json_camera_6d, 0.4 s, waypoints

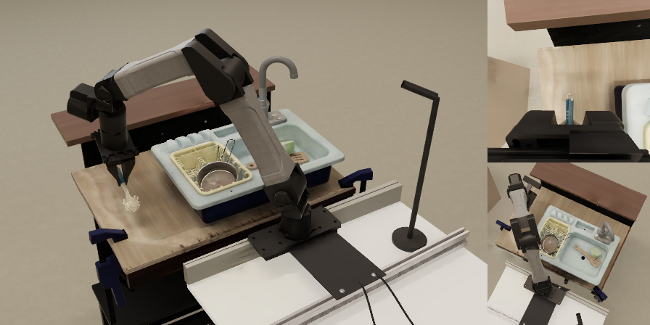R -279 42 1434, -11 64 76, 91 -24 33, 12. Camera 911, 0 -82 -57
{"arm": {"position": [-0.279, 0.042, 1.434], "rotation": [-0.395, -0.732, 0.555, 0.912, -0.241, 0.331], "gripper": 0.012}}

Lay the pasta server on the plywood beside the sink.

{"arm": {"position": [-0.270, 0.072, 1.449], "rotation": [-0.416, -0.676, 0.608, 0.906, -0.256, 0.336], "gripper": 0.000}}
